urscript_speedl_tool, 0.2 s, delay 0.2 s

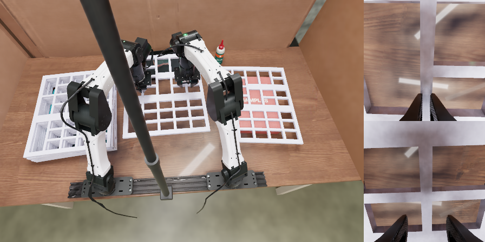R 16 713 553, 1 100 4, 100 -2 8, 38. L -178 720 533, 0 100 7, 100 0 9, 8. Camera 873, -1 88 47, 100 1 0

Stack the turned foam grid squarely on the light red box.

speedl(in_tool([0.000, 0.002, 0.029, 0.00, 0.00, 0.00]), a=5) # right
rq_move(149) # right
speedl(in_tool([0.000, 0.000, 0.000, 0.00, 0.00, 0.00]), a=5) # left
rq_move(255) # left
